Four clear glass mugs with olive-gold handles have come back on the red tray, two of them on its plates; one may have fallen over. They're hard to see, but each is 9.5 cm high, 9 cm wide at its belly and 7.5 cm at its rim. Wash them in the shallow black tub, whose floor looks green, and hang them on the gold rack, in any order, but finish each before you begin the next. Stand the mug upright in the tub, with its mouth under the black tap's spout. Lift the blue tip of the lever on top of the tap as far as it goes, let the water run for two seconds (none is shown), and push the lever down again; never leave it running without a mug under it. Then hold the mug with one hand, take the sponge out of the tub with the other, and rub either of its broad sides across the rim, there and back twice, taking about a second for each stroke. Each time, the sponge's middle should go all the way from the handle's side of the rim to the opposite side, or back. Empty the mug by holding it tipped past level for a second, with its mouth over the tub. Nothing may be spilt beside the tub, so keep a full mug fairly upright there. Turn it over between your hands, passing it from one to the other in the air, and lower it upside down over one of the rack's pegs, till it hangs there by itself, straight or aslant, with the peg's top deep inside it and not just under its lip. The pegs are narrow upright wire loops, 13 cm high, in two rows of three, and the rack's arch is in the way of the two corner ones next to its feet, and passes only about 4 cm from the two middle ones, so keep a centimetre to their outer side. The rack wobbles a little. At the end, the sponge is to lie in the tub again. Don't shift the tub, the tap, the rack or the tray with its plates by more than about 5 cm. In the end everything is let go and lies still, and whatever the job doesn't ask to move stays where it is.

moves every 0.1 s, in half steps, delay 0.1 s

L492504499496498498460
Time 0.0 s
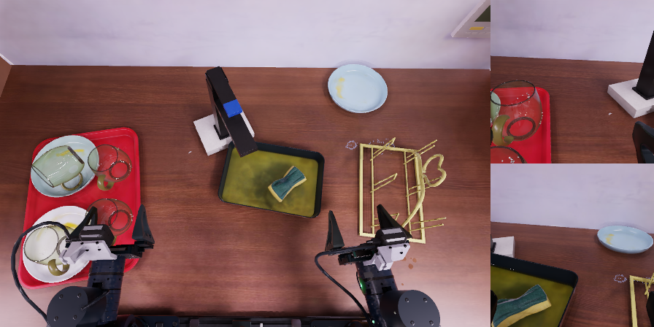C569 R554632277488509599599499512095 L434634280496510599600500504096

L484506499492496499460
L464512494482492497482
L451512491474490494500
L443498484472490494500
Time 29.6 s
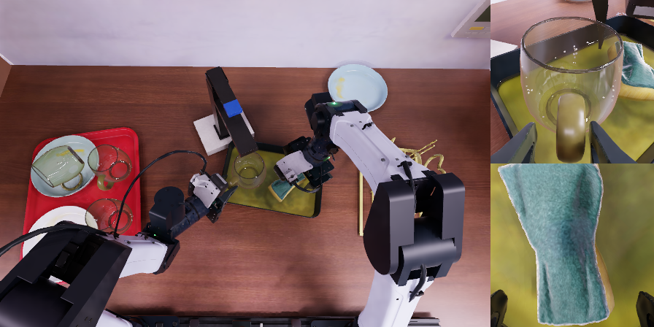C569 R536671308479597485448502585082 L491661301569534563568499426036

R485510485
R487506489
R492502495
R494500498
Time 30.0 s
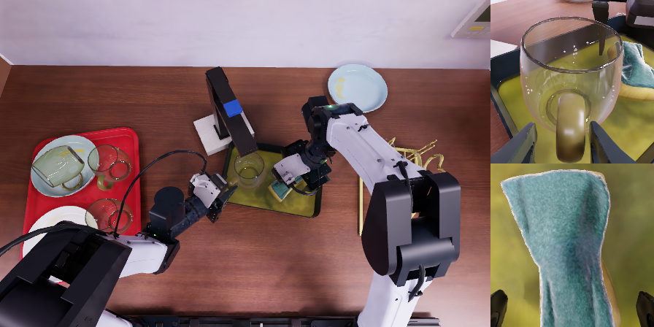C569 R534672307478596484448503585082 L491661301569534563568499426036

hold
hold
hold
hold
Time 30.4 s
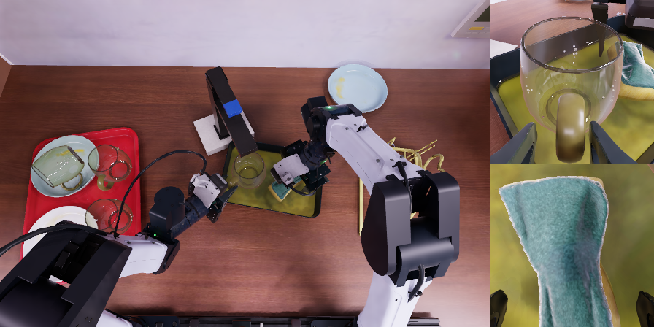C569 R533672306478596483449503586082 L491661301569534563568499426036

hold
R500498500500500500460 L500500500502500500464
R502498500500500500460 L500502500502500500464
R500498500500500500460 L500502500500500500484
R500498500500500500460 L500502500500500502484
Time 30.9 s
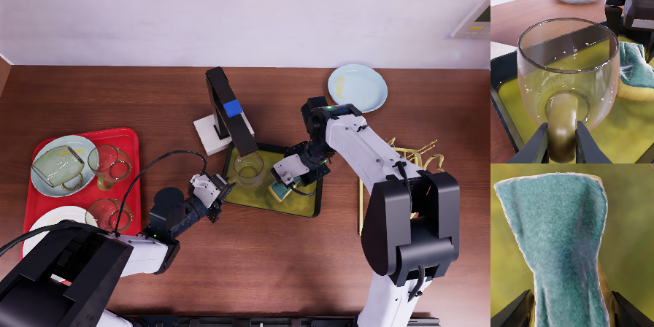C569 R533672306478596483449503586047 L491661301570533564567500426017

R502498500500500500460 L500502500500500502484
R500498500500500500460
hold
hold
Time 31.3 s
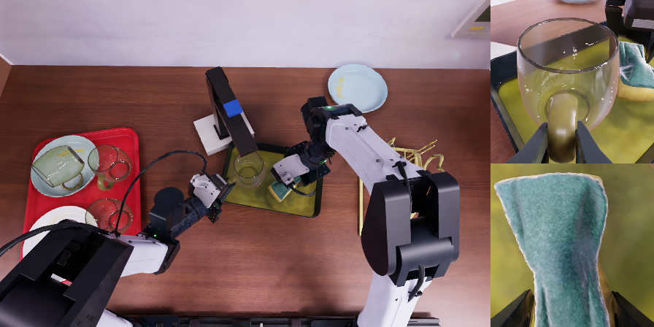C569 R533672306478596483449503586047 L491661301570533564567500426017

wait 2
R502484502
R502468504
R502438504502502500490
R503412514506504502490
R503408520510504501490
